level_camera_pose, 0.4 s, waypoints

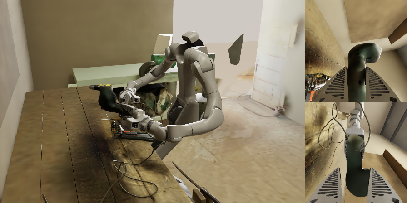R -194 587 1550, -9 -8 -99, 17 -98 6, 85. L -176 587 1461, -69 -8 72, 17 -98 6, 53. Base. Camera 829, 0 34 94, 100 0 0
R451647638491492401517402506085 L456647615431492572517402506053 B500500500

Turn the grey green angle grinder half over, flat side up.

R452647624491494401514401505083 L456647615430494571516402507012 B499500501
